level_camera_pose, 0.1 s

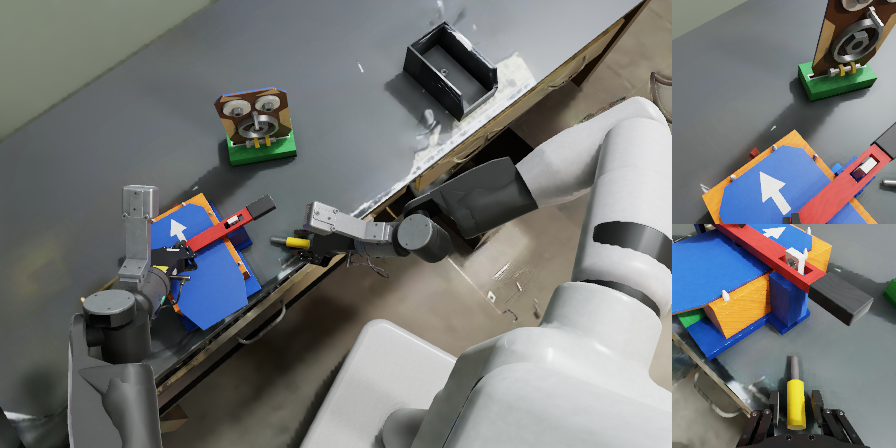R -67 946 280, -80 59 14, 17 0 98, 31. L -267 870 252, 3 78 62, 100 1 -6, 0. Camera 965, 0 95 32, 100 0 0
R483737320420559514517500598031 L433717313503578562600501494000

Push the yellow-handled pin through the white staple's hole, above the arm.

R483737320420559514517500598030 L434720312503579561600500494000
